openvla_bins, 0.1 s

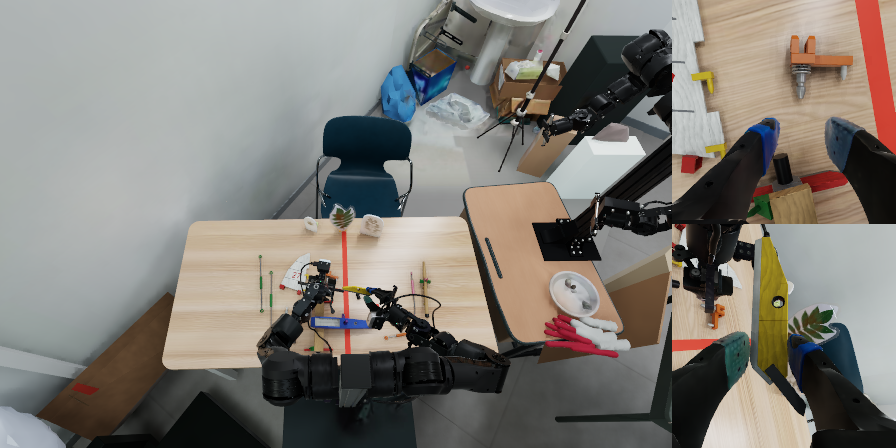R 98 221 1124, -70 -45 55, 24 -87 -42, 23. L -45 225 1333, 10 1 100, 98 17 -10, 31. Camera 1329, 1 -50 -87

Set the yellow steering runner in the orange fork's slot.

127 128 122 133 128 119 0 128 129 130 128 128 128 83
